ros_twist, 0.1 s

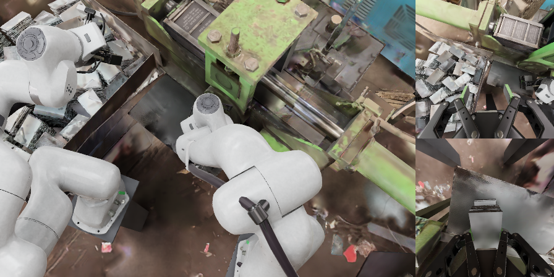R 316 26 44, 1 0 -100, -1 100 0, 57. L 347 363 389, 47 -2 -88, 1 -100 3, 88. Camera -65 -118 1379, 27 10 -96, 36 -93 0

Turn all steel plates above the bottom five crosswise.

right_twist: {linear: {x: -0.013, y: -0.008, z: -0.007}, angular: {x: 0.00, y: 0.04, z: -0.31}}
right_gripper: {position: 0.016}
left_twist: {linear: {x: 0.000, y: 0.000, z: 0.000}, angular: {x: 0.00, y: 0.00, z: 0.00}}
left_gripper: {position: 0.088}
